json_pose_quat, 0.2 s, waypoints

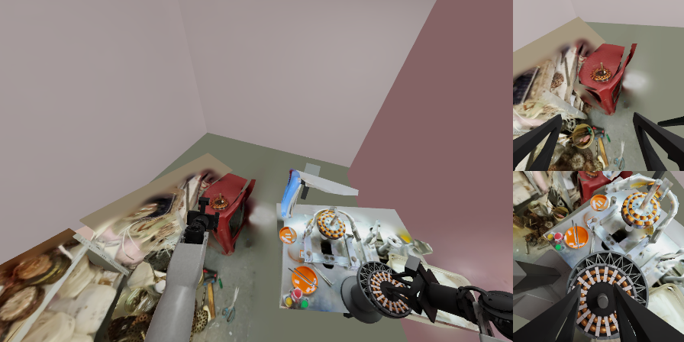R 296 -354 264, 45 42 -79, 69 -73 1, 41. L 608 297 144, 79 10 -60, 0 -99 -16, 89. Base. Camera 158 59 868, 72 0 -70, 0 -100 0
{"right": {"position": [0.296, -0.354, 0.264], "rotation": [0.116, -0.880, -0.350, -0.301], "gripper": 0.041}, "left": {"position": [0.608, 0.297, 0.144], "rotation": [0.071, -0.894, 0.037, -0.441], "gripper": 0.089}, "base": [0.000, 0.000, 0.000]}

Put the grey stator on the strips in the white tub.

{"right": {"position": [0.293, -0.363, 0.264], "rotation": [0.110, -0.882, -0.350, -0.294], "gripper": 0.042}}
